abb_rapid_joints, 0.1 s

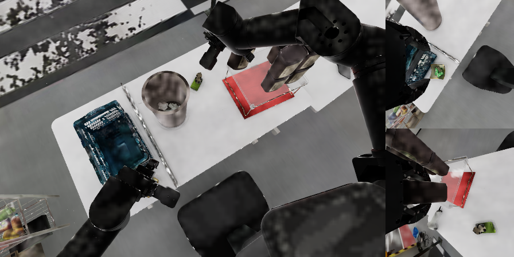R joints 74 -161 -37 -66 -17 29 76, 555 -362 245, -10 -55 -83, 97 12 -20, 65. L joints -74 69 -101 -128 -29 7 -69, 346 221 161, 12 0 -99, -51 86 -6, 89. Camera 208 104 956, 25 -16 -95, -54 -84 0
T_ROB_R: MoveAbsJ [73.7,-160.6,-37.5,-65.9,-17.1,28.6,76.3], vmax, fine, tool0;
T_ROB_R: g_MoveTo 65.0;
T_ROB_L: MoveAbsJ [-74.0,68.6,-100.5,-128.4,-29.1,7.5,-69.4], vmax, fine, tool0;
T_ROB_L: g_MoveTo 89.3;

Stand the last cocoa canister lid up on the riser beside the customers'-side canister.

T_ROB_R: MoveAbsJ [75.6,-163.0,-33.5,-64.8,-14.7,36.8,76.5], vmax, fine, tool0;
T_ROB_R: g_MoveTo 49.6;
T_ROB_L: MoveAbsJ [-72.0,69.4,-102.8,-124.7,-30.6,3.0,-65.9], vmax, fine, tool0;
T_ROB_L: g_MoveTo 96.6;
